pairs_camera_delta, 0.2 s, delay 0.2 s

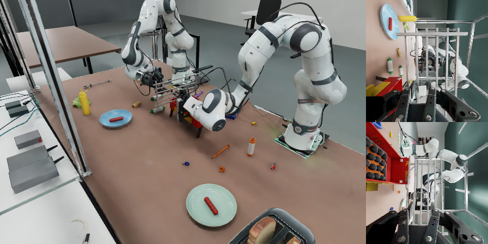R -89 -195 1285, 73 37 -57, -1 -84 -55, 41. L -26 -147 1249, -53 -46 72, -2 -83 -55, 29. Camera 806, 0 -84 -55

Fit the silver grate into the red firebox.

R: position x=+0 y=+0 z=+0 grip=-1 | L: position x=-7 y=+2 z=+3 rotation rx=-0.2 ry=-0.7 rz=+0.4 grip=-29
